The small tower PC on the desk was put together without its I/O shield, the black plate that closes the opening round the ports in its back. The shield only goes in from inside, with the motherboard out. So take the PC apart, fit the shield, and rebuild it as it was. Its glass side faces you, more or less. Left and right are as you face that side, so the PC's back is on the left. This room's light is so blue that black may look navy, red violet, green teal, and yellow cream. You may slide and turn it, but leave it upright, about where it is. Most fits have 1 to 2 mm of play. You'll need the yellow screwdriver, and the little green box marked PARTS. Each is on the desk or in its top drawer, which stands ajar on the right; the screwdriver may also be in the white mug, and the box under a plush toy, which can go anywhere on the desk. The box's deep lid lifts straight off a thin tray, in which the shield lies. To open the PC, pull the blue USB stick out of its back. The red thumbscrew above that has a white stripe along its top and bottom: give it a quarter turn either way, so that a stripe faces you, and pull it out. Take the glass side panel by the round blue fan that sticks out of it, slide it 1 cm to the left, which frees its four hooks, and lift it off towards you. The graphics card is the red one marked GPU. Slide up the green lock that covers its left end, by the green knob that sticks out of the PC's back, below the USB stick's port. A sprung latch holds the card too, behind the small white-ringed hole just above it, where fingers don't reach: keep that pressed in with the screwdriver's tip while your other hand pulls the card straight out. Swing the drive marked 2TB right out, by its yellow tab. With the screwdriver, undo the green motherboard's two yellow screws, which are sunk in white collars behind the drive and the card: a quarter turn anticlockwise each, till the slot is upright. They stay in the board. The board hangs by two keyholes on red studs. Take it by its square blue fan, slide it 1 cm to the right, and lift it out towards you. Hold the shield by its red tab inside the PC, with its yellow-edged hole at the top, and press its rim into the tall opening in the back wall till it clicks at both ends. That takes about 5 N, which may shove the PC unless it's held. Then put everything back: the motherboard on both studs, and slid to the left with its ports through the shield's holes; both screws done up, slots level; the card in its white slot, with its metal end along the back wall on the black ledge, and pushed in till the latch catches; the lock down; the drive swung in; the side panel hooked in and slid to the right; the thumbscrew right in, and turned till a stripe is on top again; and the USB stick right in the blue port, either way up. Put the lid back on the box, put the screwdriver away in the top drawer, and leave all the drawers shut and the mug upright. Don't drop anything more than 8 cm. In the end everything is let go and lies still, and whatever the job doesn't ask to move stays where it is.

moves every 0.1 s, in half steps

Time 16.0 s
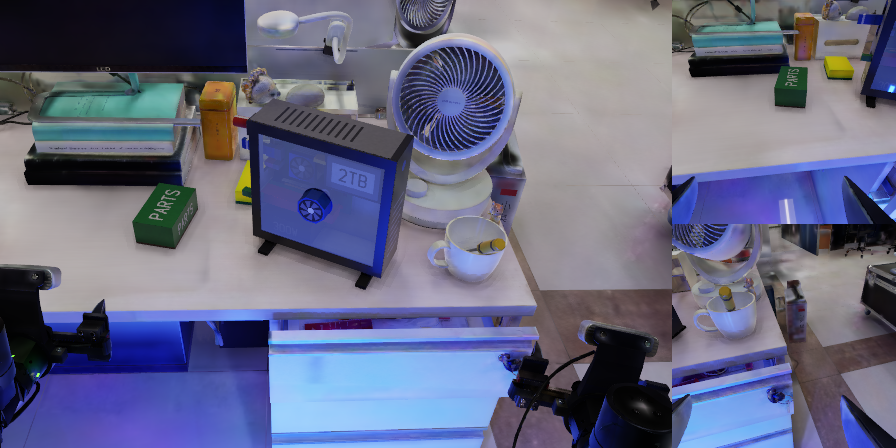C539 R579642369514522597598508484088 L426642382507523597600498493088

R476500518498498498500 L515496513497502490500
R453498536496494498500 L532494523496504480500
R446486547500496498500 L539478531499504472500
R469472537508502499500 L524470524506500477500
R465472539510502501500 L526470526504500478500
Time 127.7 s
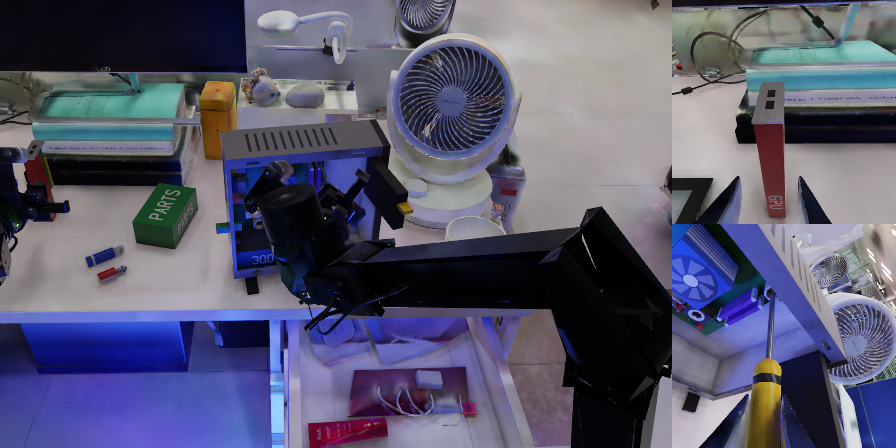C539 R507624414514525596554417513018 L387649452494518598600501506033

R501502492494500521490
R502502482494500521490
R505502467494500517490
R508506461495500513490
R509506469497502508490
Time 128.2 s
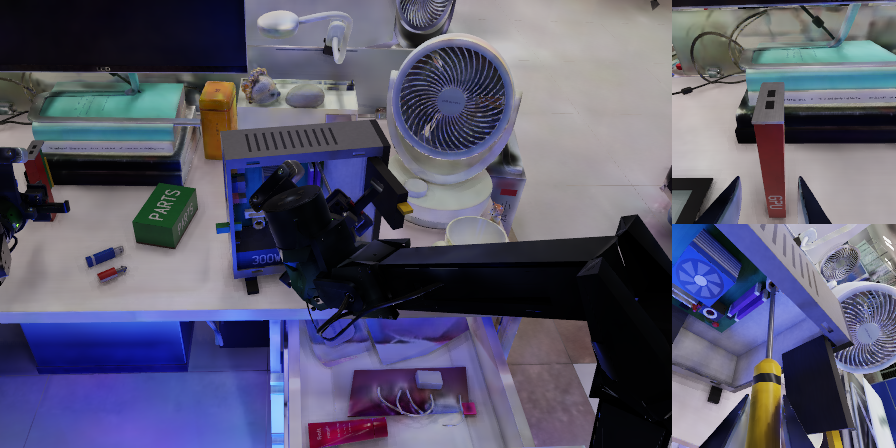C539 R507623409510529595564425516018 L387649452494518598600501506033

R508506475497502506490
R510504477
R510504479498502504490
R508504481
R508504483498504502490
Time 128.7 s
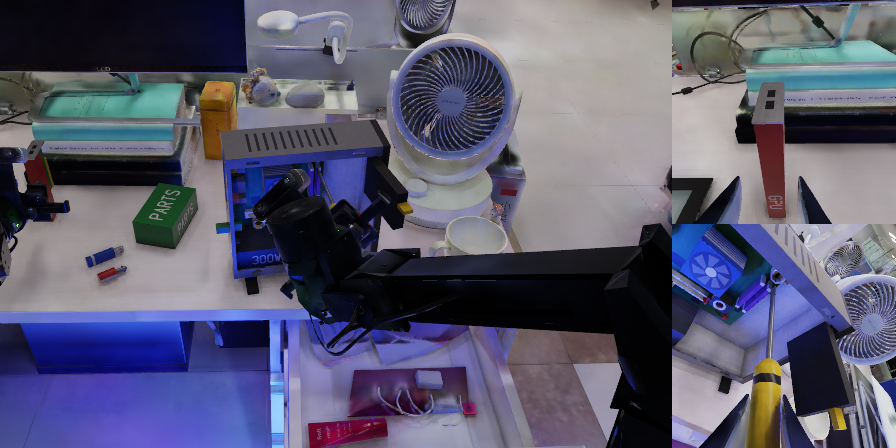C539 R508624404508531595567428518018 L387649452494518598600501506033

R508502483498504502490
R512502483
R511502487
R509502493
R508502497
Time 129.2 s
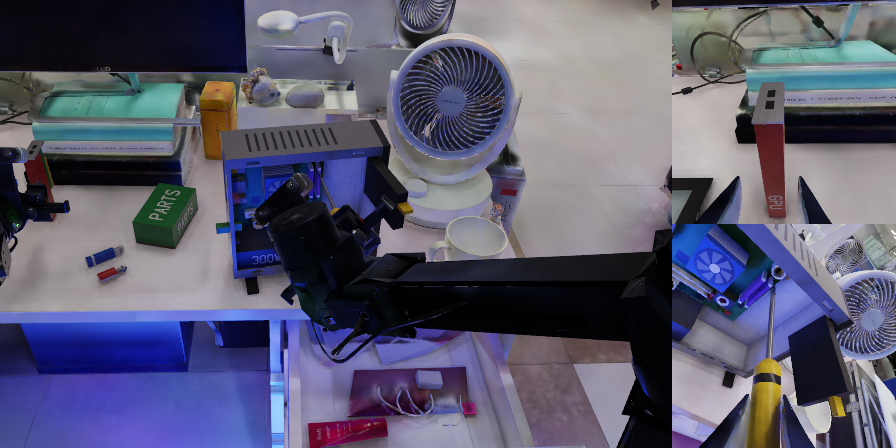C539 R508624402507531595568429518018 L387649452494518598600501506033

R508504497
R506502497
R504502500
hold
hold
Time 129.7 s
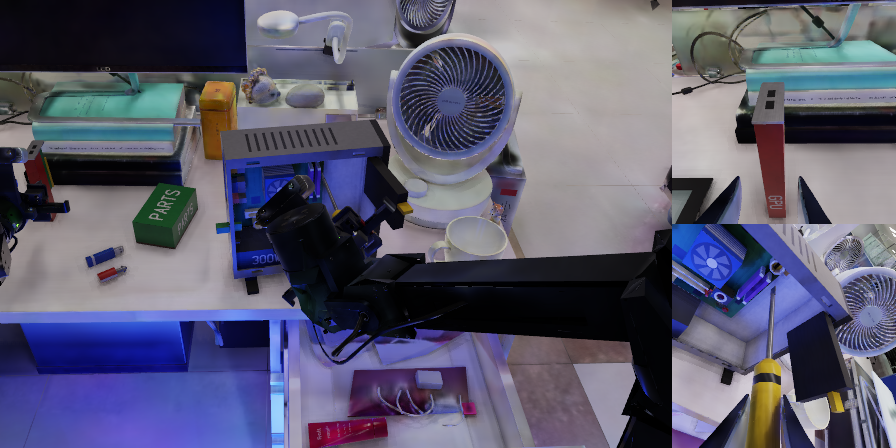C539 R509624401509531595568428517018 L387649452494518598600501506033

hold
R494510499496500516490
R486522497493500533490
R477530494490498543490
R475532494490498545490
R475536494488498545490
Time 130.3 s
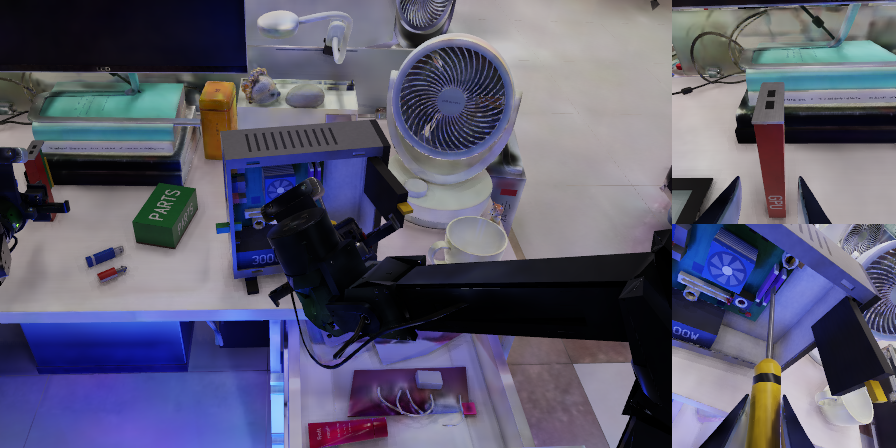C539 R506628400501538593584449520018 L387649452494518598600501506033

R475534494488498545490
R473532494490498545490
R474532496490498545490
R474532496490498545490
R473530494490498547490
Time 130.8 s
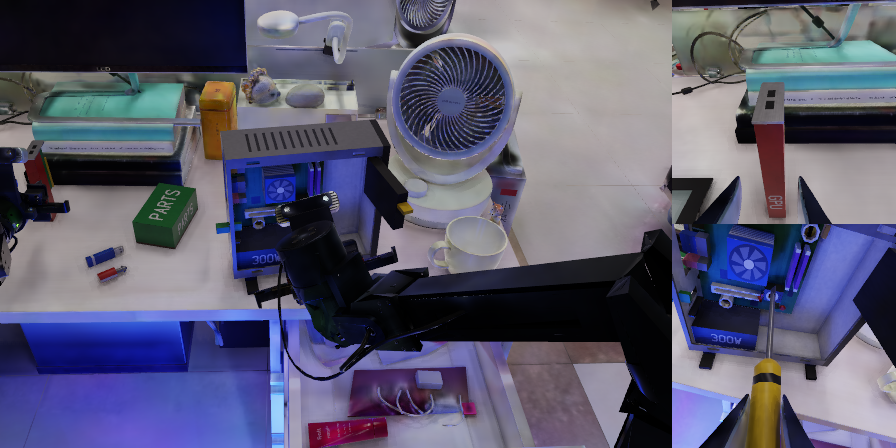C539 R501635399488543590596481522018 L387649452494518598600501506033

R471530495490498547490
R472528497490498547490
R471528495490498545490
R471528495490498545490
R473528494490498547490
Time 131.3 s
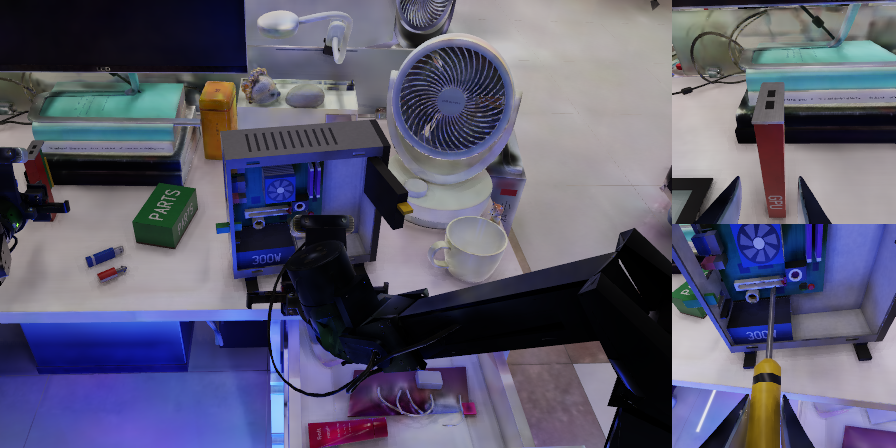C539 R496642398474543586596516521018 L387649452494518598600501506033

R473526494490498547490
R471524495492498547490
R471524495492498547490
R473522494492496547490
R473522494490496547490
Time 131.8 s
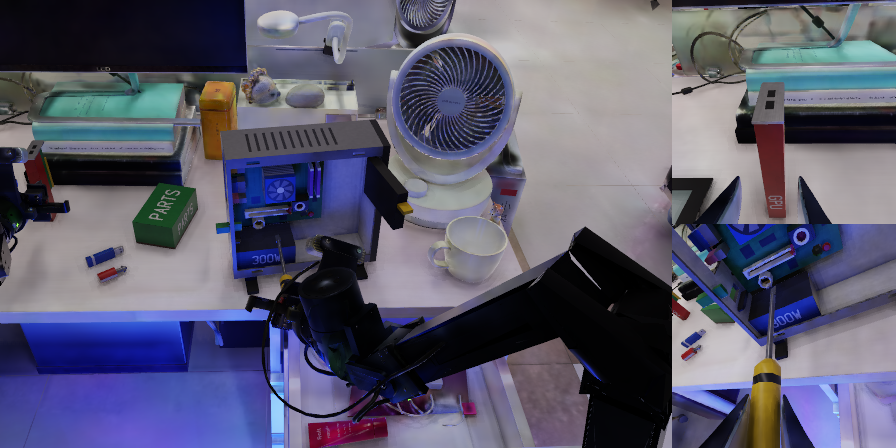C539 R491649396460538584585549518018 L387649452494518598600501506033

R472520501492496545490
R472518503492498543490
R480510502497498530490
R487500509499496516490
R489496515501496506490
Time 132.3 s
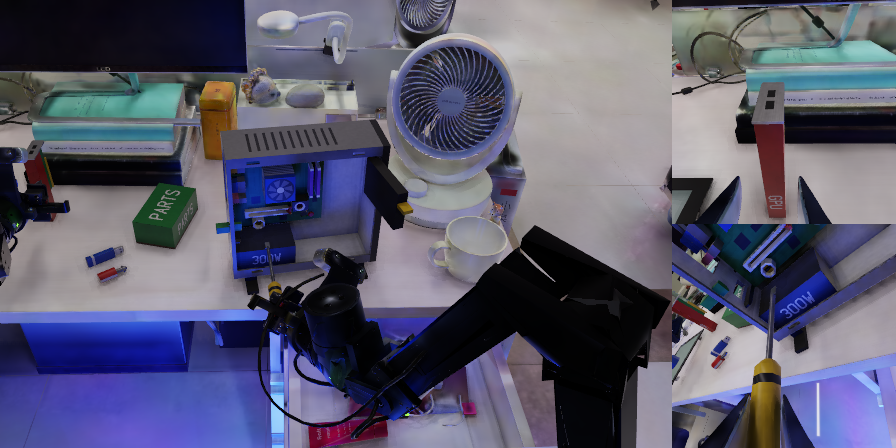C539 R487652398453532582572568515018 L387649452494518598600501506033

R490496517
R491498513
R493504511
R493504513
R493504511
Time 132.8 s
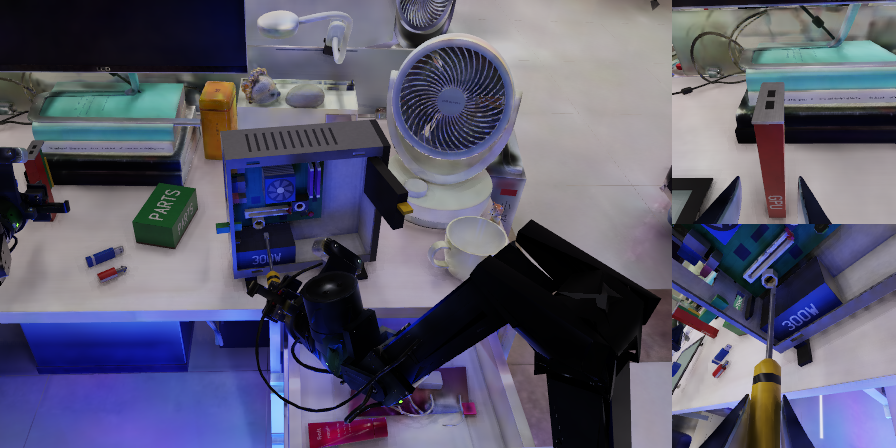C539 R487652402453531583571569515018 L387649452494518598600501506033

R494502505
R494502499
R494502499
R494502499
R496502496
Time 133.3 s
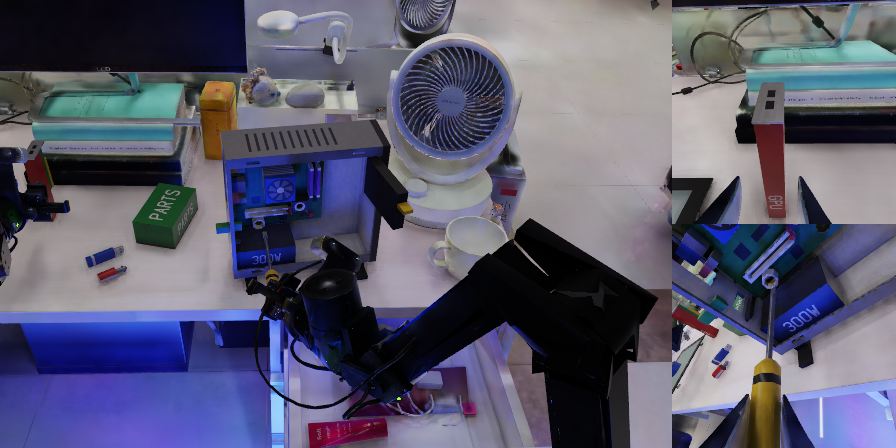C539 R486652402452531582571568515018 L387649452494518598600501506033

hold
hold
hold
hold
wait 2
R499498506500498502490
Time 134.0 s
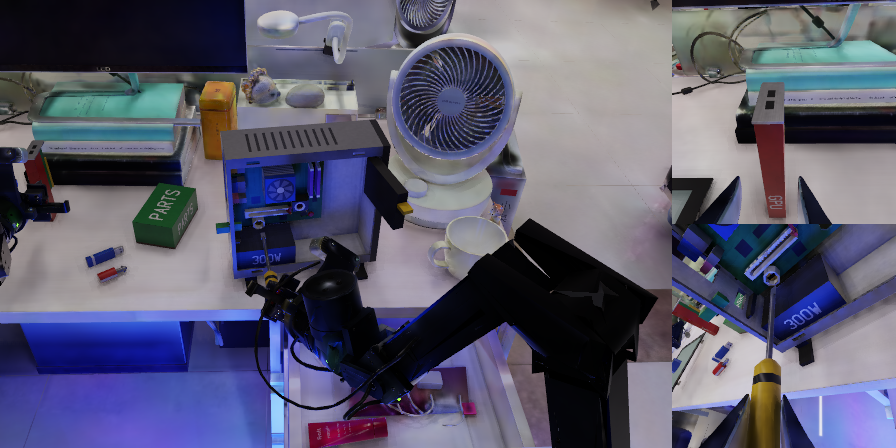C539 R486652402451532581571568516018 L387649452494518598600501506033

R497498510498498504490
R495498514499498506490
R493496515499498506490
R493496513499498506490
R493496511
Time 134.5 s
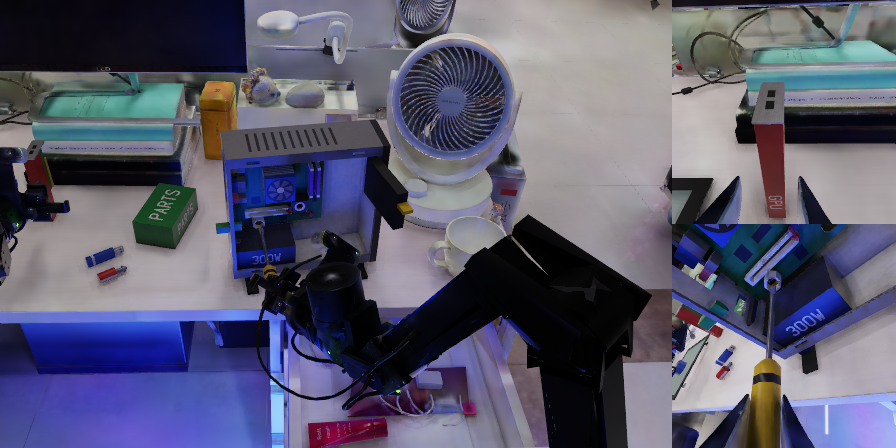C539 R485652405449531580569570517018 L387649452494518598600501506033

R495498511
R497498510
R497498508
R497500506
R497500508
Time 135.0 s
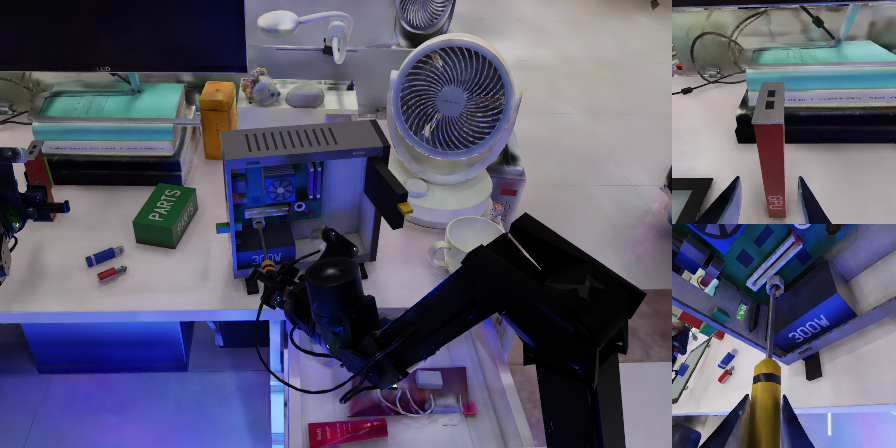C539 R485651407449530580568571517018 L387649452494518598600501506033

R497502508
R497502508
R497502506
R499502508
R499502508
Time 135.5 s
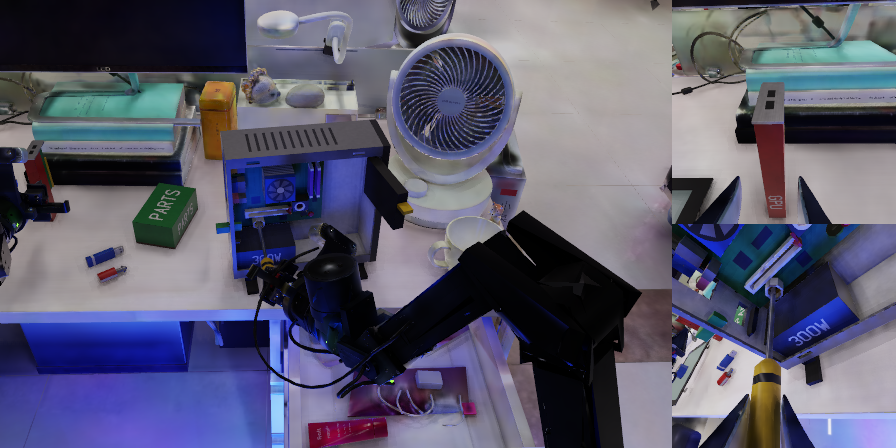C539 R484652408449530580568571517018 L387649452494518598600501506033

R497500508
R497500508
R497500506
R500500500
R500500500
R502500500
hold
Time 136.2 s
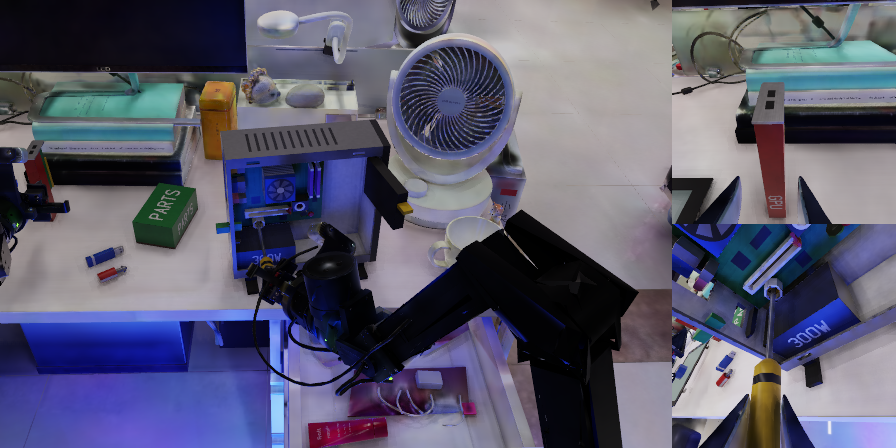C539 R484652409449530580568571517018 L387649452494518598600501506033

hold
R500498502
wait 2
R500498504
R500498504
R498498502503500484490
R498498502507500469490
R500498504510500459490
R500500504510500457490
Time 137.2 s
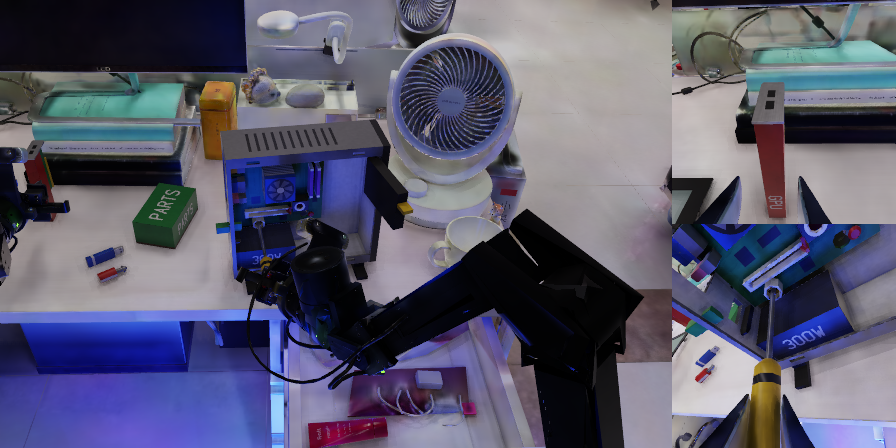C539 R484652409455536582580557519018 L387649452494518598600501506033

R500500502510500457490
R500498502510500459490
R500498502510500459490
R500498502510500457490
R502498504510500457490
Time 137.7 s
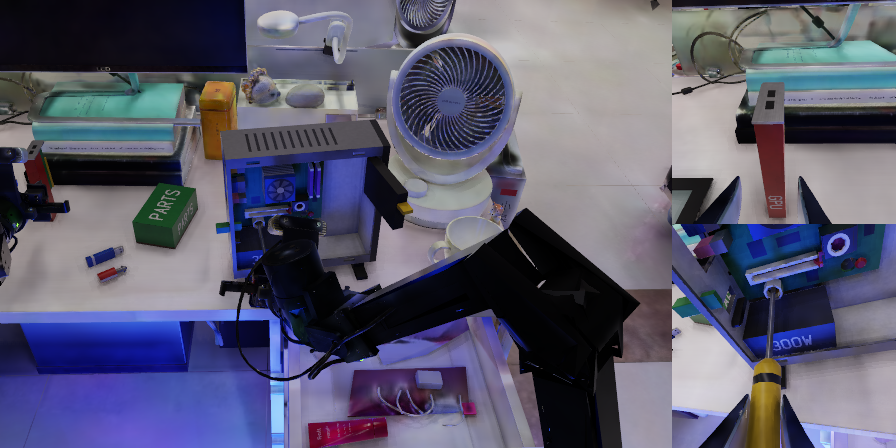C539 R484652409468543584594526523018 L387649452494518598600501506033

R502500504510500457490
R500500504512500459490
R500500504512500459490
R500498504510500459490
R500498504510500459490
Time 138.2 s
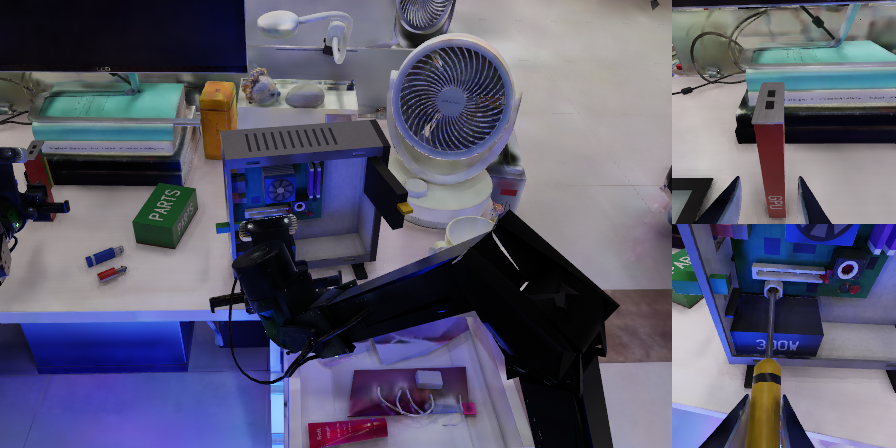C539 R484653409482544588597492524018 L387649452494518598600501506033

R500500502510500459490
R500498504510500459490
R500498504510500459490
R500500504510500459490
R498498502510500459490
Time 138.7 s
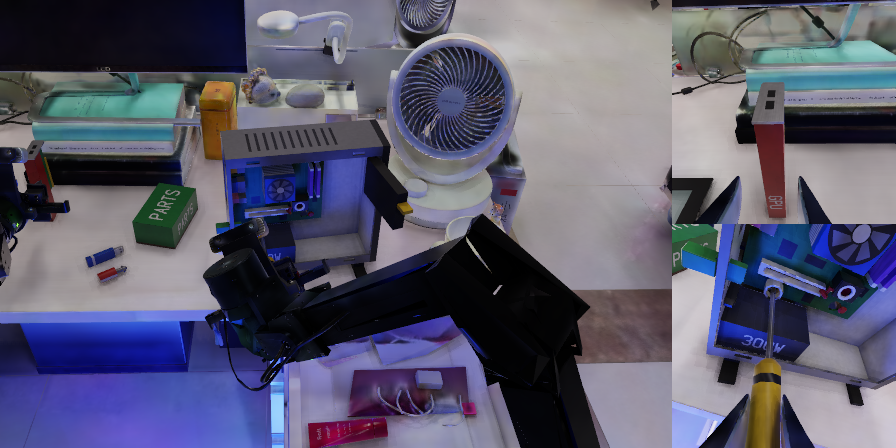C539 R485653409496541591589459522018 L387649452494518598600501506033

R498498502510500459490
R500500502510500459490
R500500504510500459490
R498498504510500459490
R498498502510498459490
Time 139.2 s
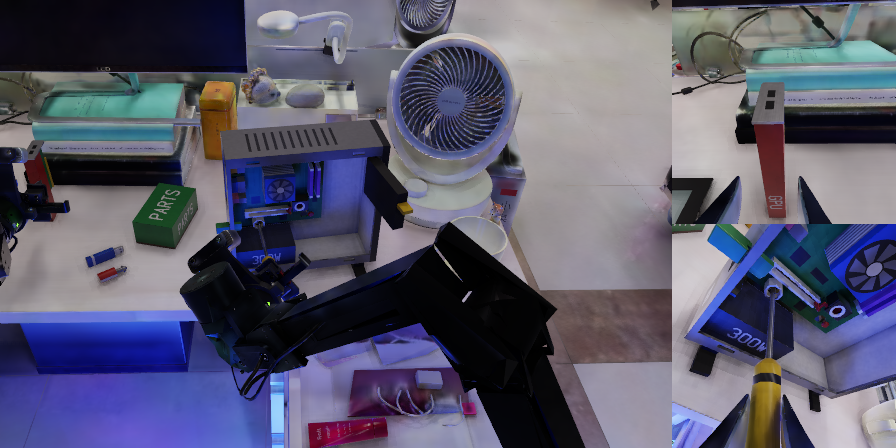C539 R485653409509532594570430517018 L387649452494518598600501506033

R498500502510498459490
R498500502510500459490
R498498502503500486490
R498498502497498514490
R499500492494498523490
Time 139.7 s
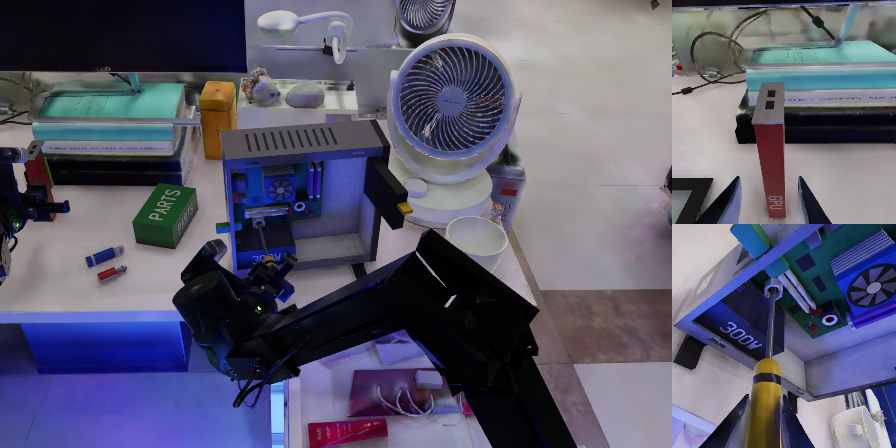C539 R485653409513528595559421515018 L387649452494518598600501506033

R501500484494498523490
R505500469496500518490
R506502461497500514490
R505500465497500510490
R506498473499500508490
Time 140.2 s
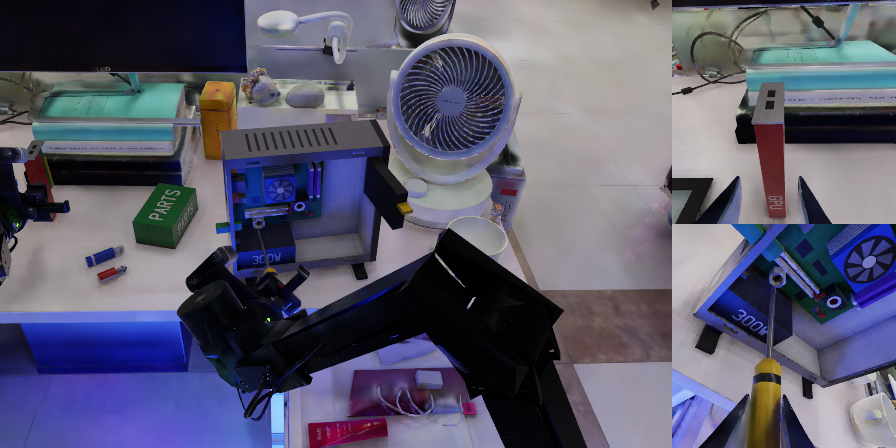C539 R486653403508532594567428518018 L387649452494518598600501506033

R506498477499502506490
R504500478
R506498479500502504490
R508498481500502504490
R508496483
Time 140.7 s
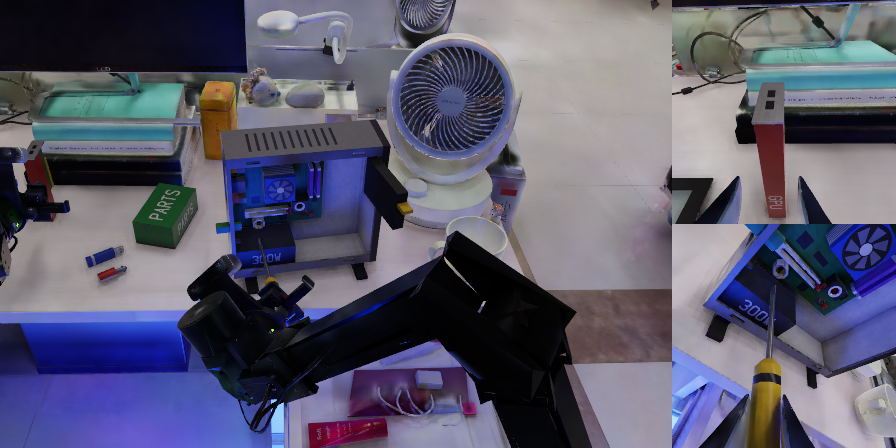C539 R487653399507533594570431519018 L387649452494518598600501506033

R508496481500502504490
R509498485
R505496493
R506496497
R506496497
R504496498
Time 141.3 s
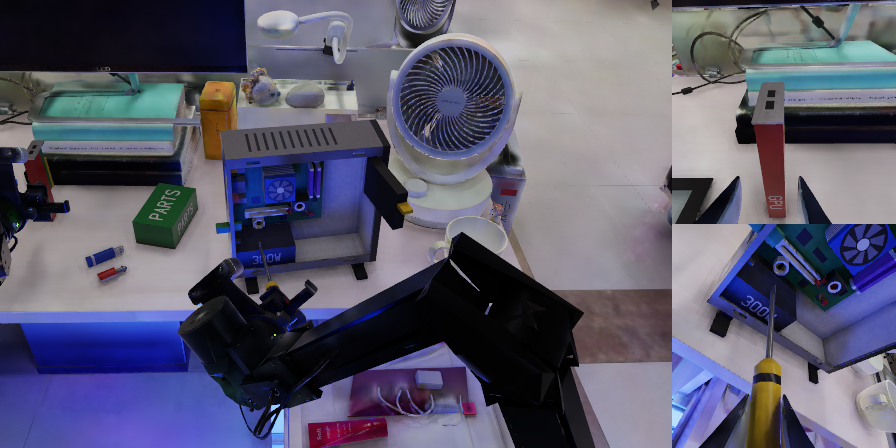C539 R487653397506534594571432520018 L387649452494518598600501506033

R504496498
R504498498
hold
hold
hold
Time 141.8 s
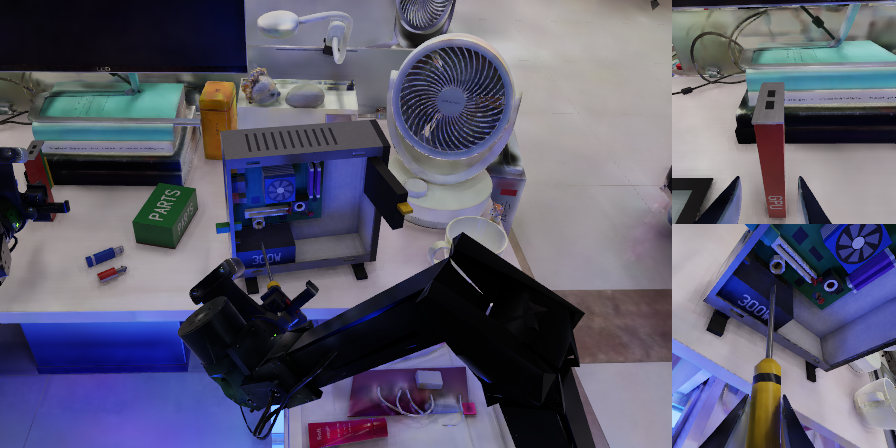C539 R488653397507533594571432519018 L387649452494518598600501506033

hold
R523492486497502514490 L525496486501502512500
R545484470494502527490 L552492471504506524500
R543482470495502529490 L556486473506506526500
R546490476495500531490 L554480473507506528500
R556498479493500531490 L555482467507504531500
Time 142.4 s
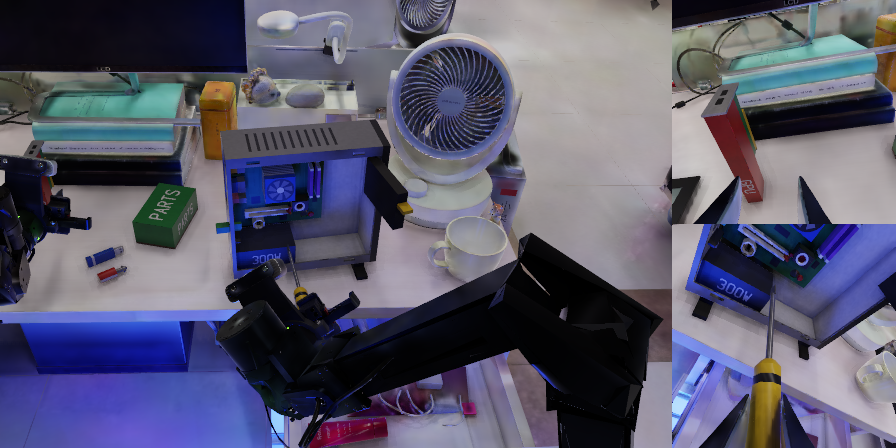C539 R499649390503537593582446519018 L398648445496515599599517501033

R549496485493500529490 L548484471507504528500
R546508502494500527490 L546486476504506526500
R553524513494498523490 L544486474504504526500
R562528520494496523490 L548488471504504526500
R538516515498496518490 L536490481504504520500
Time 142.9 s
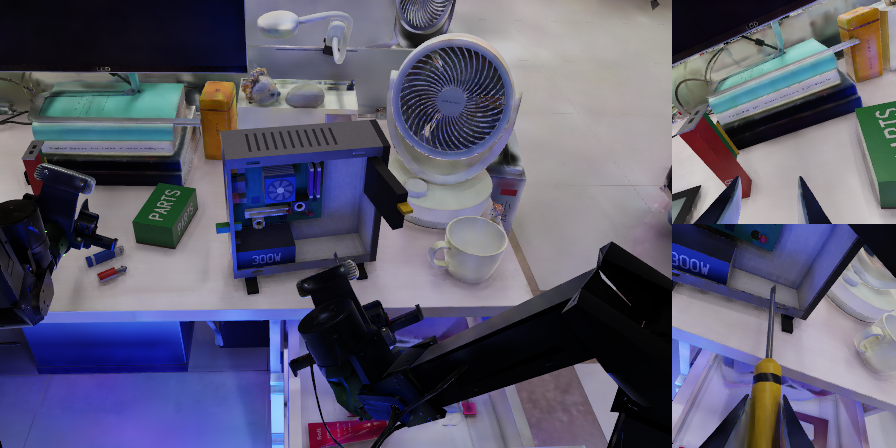C539 R514653391499541591591462518018 L410645438499512599593535497033

R534514517498492518490 L534490479506502520500
R544520520498492518490 L540490474506502522500
R559522527496492518490 L550488471504504524500
R534512519497490514490 L534488481504504520500
R529512527499488516490 L532492481504502520500
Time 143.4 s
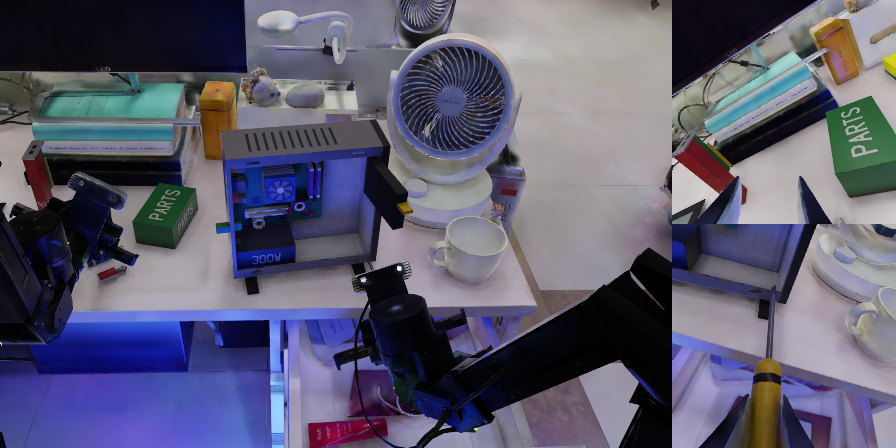C539 R527657396492543590594474521018 L420643433501509600587550495033

R534516537500486518490 L540492476504502522500
R544520544498486518490 L550488471506504524500
R525514532499488514490 L534490481506502518500
R518514539499486512490 L534492481504502520509
R519516552497484514490 L544492478504502522509
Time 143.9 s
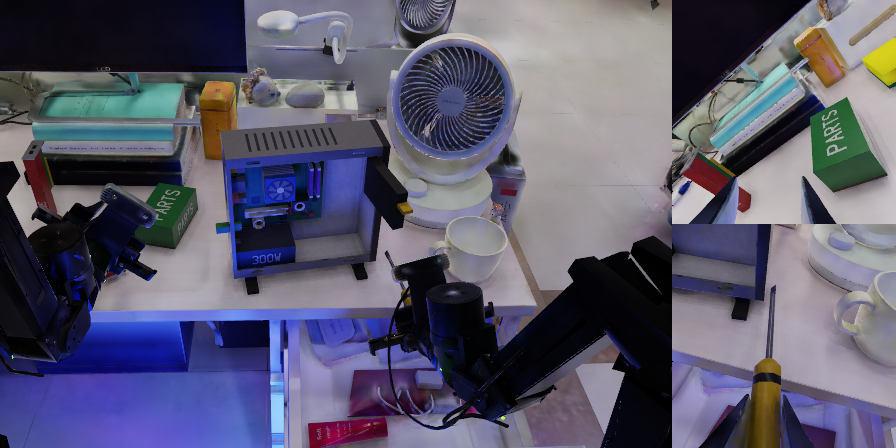C539 R537662405483544588596486526018 L429642427503506600577563494039

R526516566497482516490 L554490473504504526505
R512508547501484512490 L534492481504502518500
R500510548501482512490 L533492483504502518521
R498512562499482514490 L544492480504502522521
R505514572499482516490 L556492477504504526511
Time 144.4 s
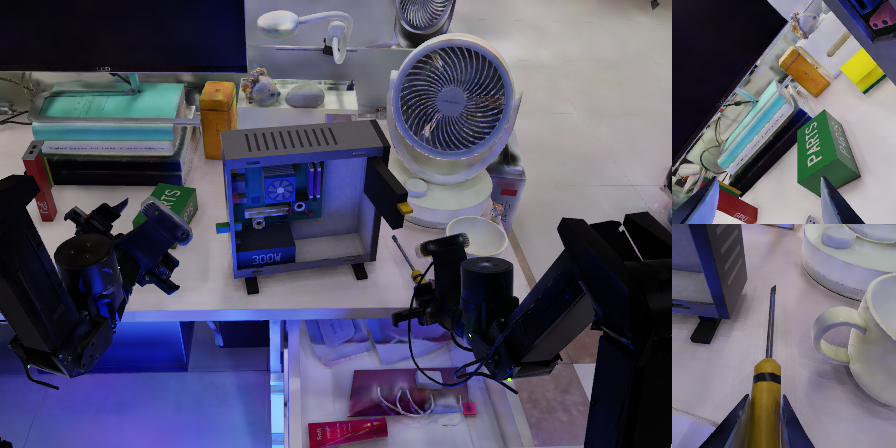C539 R542665419472543586594496533018 L441640422507504600565575493062

R500510546499484512490 L537494485504502518500
R492526521499486506490 L539492486504502520500
R489540511500490504490 L556490481504504526500
R493540509500492504490 L559490483504504526500
R493514507504494504490 L559492487505504528500
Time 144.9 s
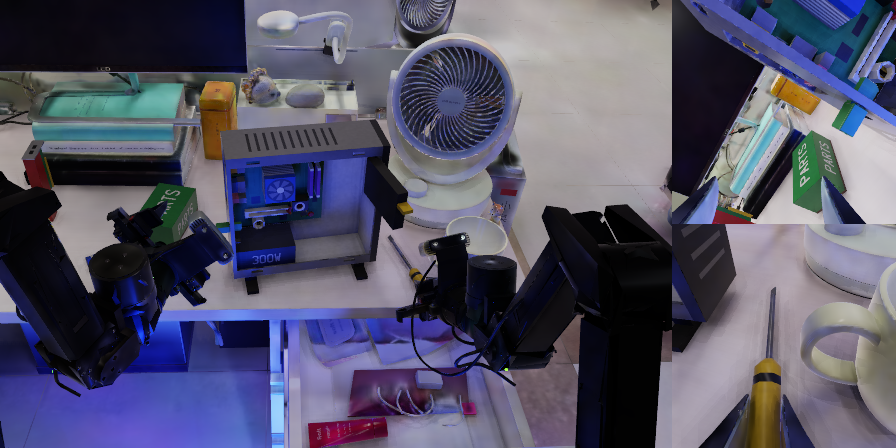C539 R543671425466542584593501537018 L454637418511501599551586494062

R494508501500494502490 L563492488505502530500
R494508497 L559496490503504528500
R494510497498494500490 L560500494501504530500
R496510496 L564500500501502532500
R493508495 L560502498503504528500
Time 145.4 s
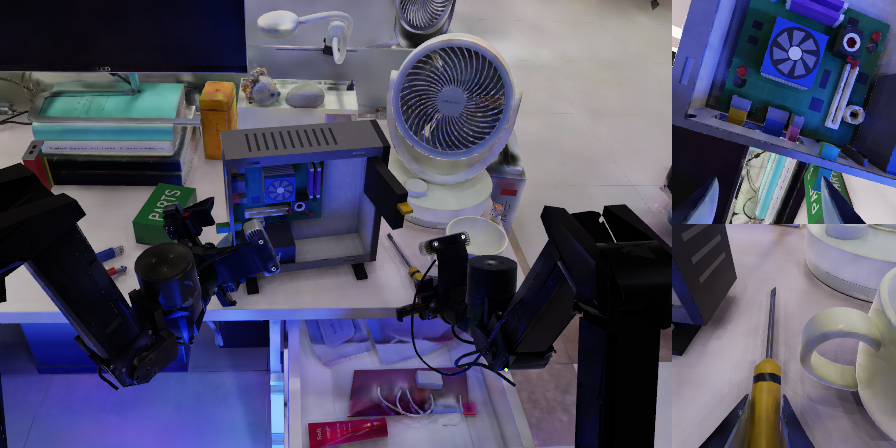C539 R542671426465541584592501538018 L469634416515499599532595496062

R495508494 L561500504503504530500
R495508494 L561498510503504530500
R496508496 L561498512503504528500
R498508496 L535506507500502520500
R500508496 L527506510499500516500
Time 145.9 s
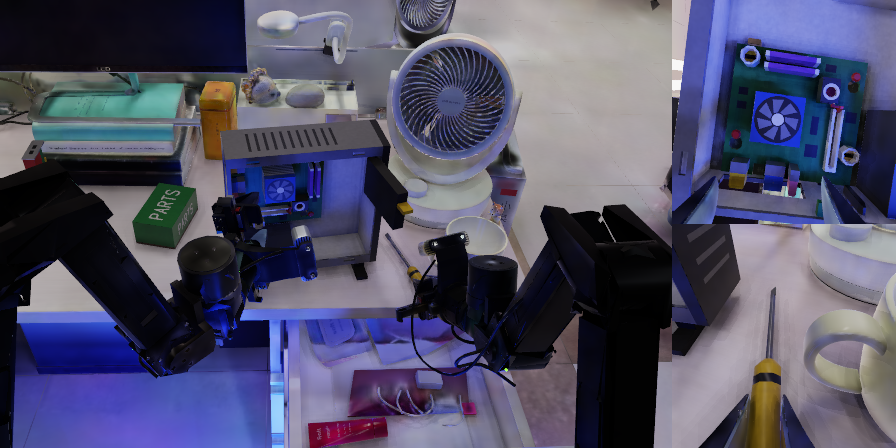C539 R542671426464541584592501539018 L481632418518499598514599499062

R500508496 L527504512499500514500
R500508496 L531504511499502514500
R500506496 L527506510499502514500
R500506496 L521506508499502512500
R500506496 L519506506499502510500
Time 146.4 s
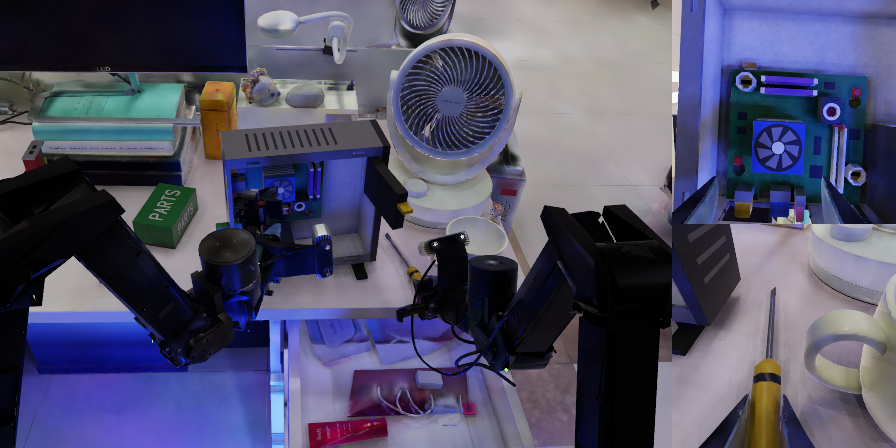C539 R542671426464541584592501540018 L486631420520499598506600500062

R500506496 L517506506499502508500
R500506496 L517506506501502508500
R500506496 L517506506501502508500
R500506496 L514506505501502506500
R500506496 L510504503
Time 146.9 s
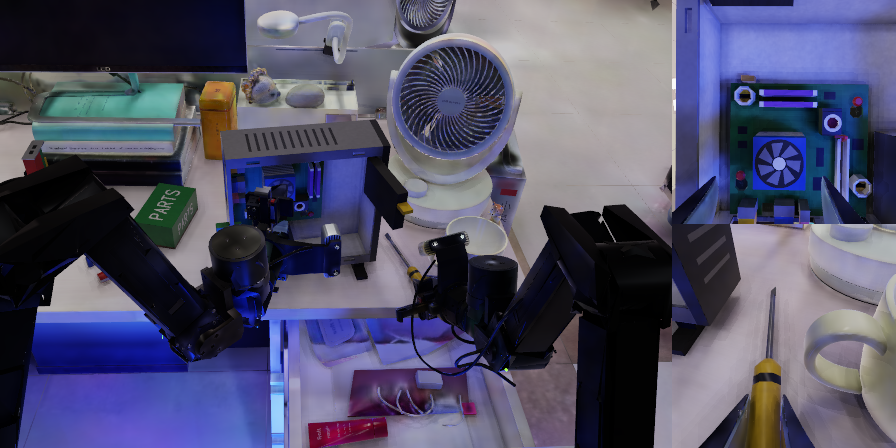C539 R542671426464541584592501540018 L489631421520499598502600501062

R500506496 L506506501
R500506496 L506506499
R500506496 L506506499
R500506496 L504506502
R500506496 L502504502
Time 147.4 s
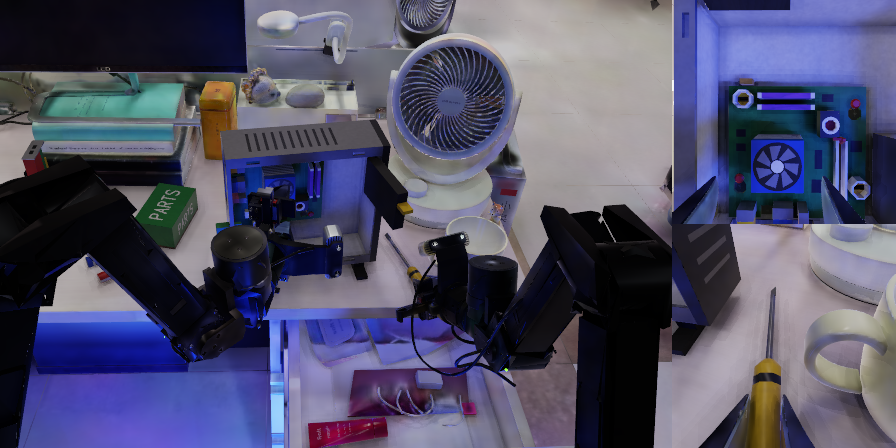C539 R542671426464541584592501540018 L490631421521499598501600500062

R500506498
R500506498
R500506496
R500506496
R500506498498500500517 L496500518
R500506496498500500517 L491502537498500502500
R508482483500500500514 L488502547
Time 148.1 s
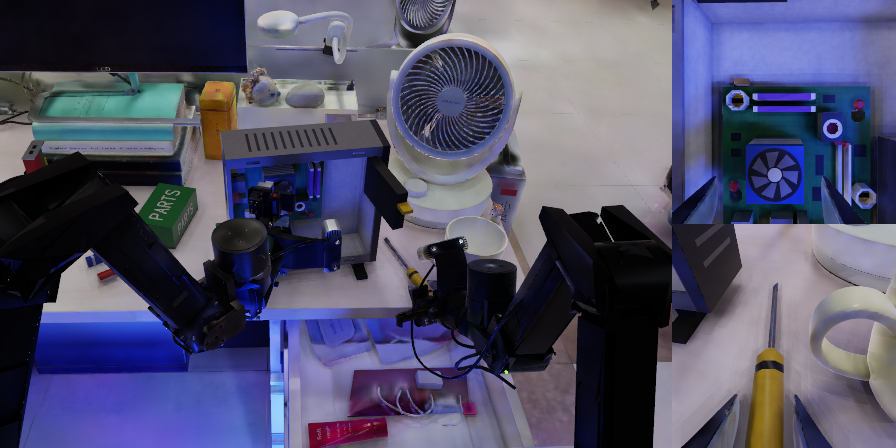C539 R542673424463543582592502540032 L489632426521500598500600500062

R514456475 L492502545
R513456485 L497502528
R512448497510502499500 L496502522
R512446497512502499500 L496502520
R514446497512502501500 L496500522500502500500
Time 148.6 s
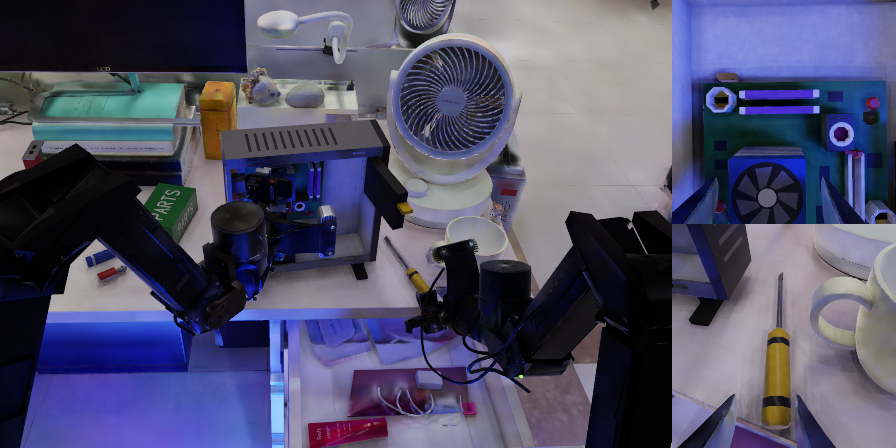C539 R544669417463547580592503540034 L488632433521501598499600499062

R512452499512502501500 L496500518
R508456503512502501500 L499500514
R505462510514502501500 L499500506500500500488
R505468516514502501500 L500500502500500500488
R504468518514502501500 L500498500500500500492
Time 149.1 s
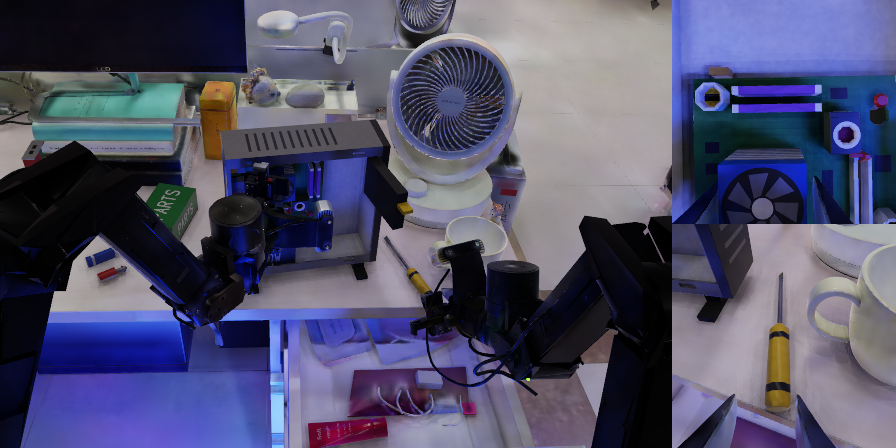C539 R545667414464547580592503540034 L487632436521501598499600499051

R504466520514502501500
R504466520514500501500
R504466518514500501500
R501472514512500501500
R499482510508500501500
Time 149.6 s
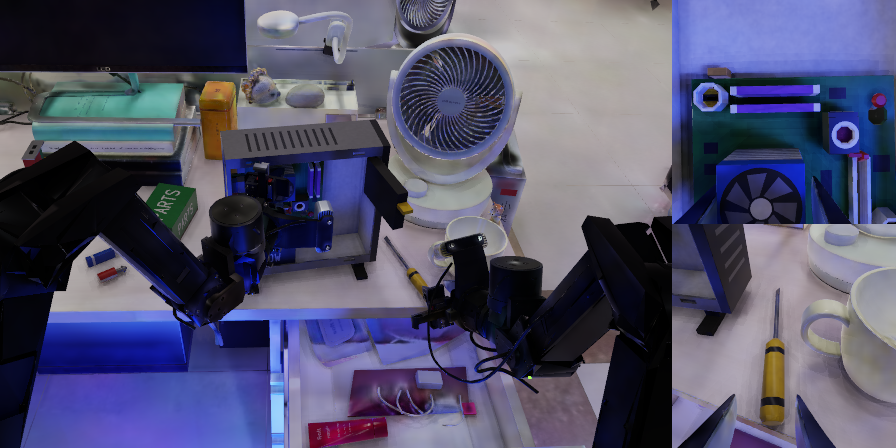C539 R545664416463543582592502540034 L487633436521501598499600499050

R501490506
R500494502 L500498500500500500460
R500498500 L500498500500500500460
L500502500500500500460
L500502500500500500460
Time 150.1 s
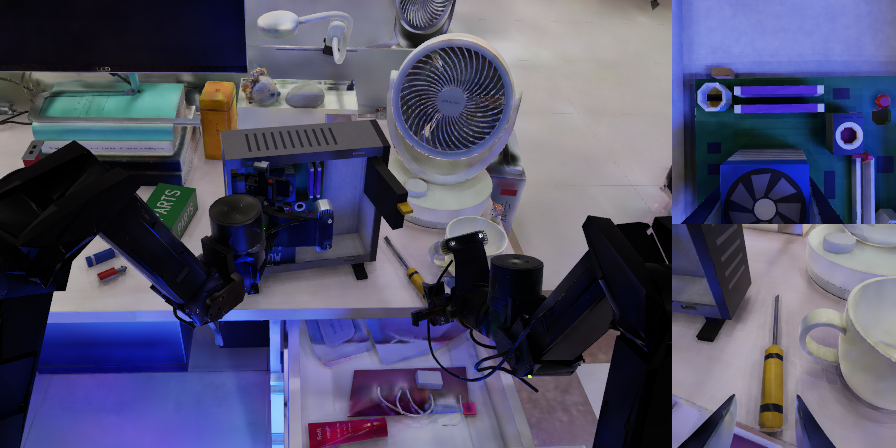C539 R545663417463542583592501540034 L487632436521501598499600499044

L500502500500500500460
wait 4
L500500500
L500498498
L504498500
L508498499
L510498501
L514498501
L514496501
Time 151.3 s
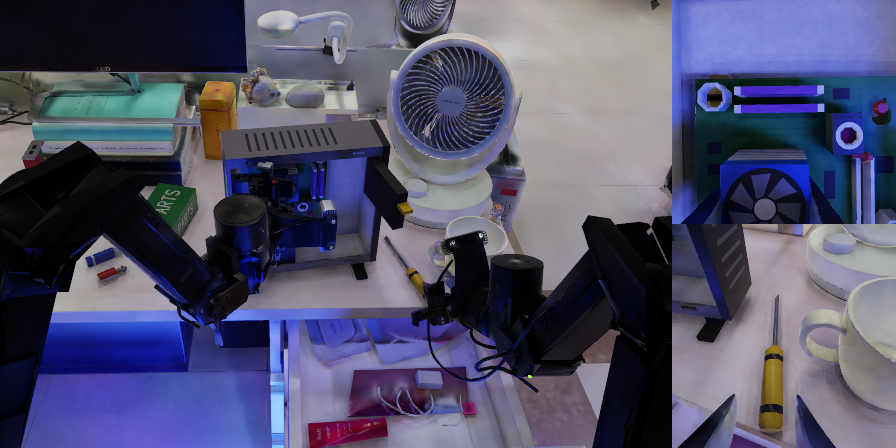C539 R545662417463542583592501540034 L488633436521501598499600499044

L512494501
L510494499
L508492499
L506492497
L506492497
L506492499
L506492499
